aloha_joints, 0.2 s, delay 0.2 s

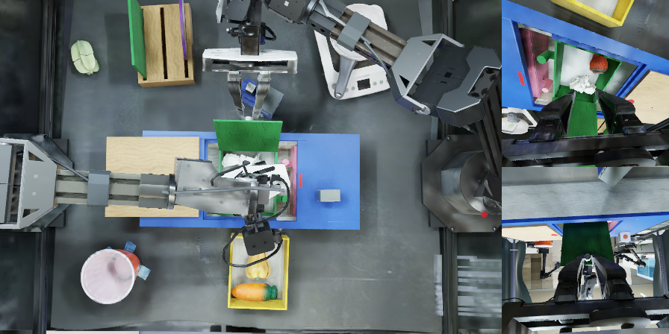R joints -33 42 -37 50 111 68, 110 -2 180, -82 2 -57, -3 -100 1, 13. L joints -3 25 -9 7 76 67, 8 9 97, 12 3 -99, -29 96 -1, 37. Camera -17 -1 848, 6 -1 -100, 0 -100 1
[-0.046, 0.441, -0.166, 0.122, 1.333, 1.177, 0.62, -0.583, 0.730, -0.654, 0.870, 1.940, 1.181, 0.22]

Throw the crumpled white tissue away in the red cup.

[-0.043, 0.433, -0.153, 0.122, 1.333, 1.179, 0.60, -0.577, 0.729, -0.643, 0.873, 1.936, 1.174, 0.00]
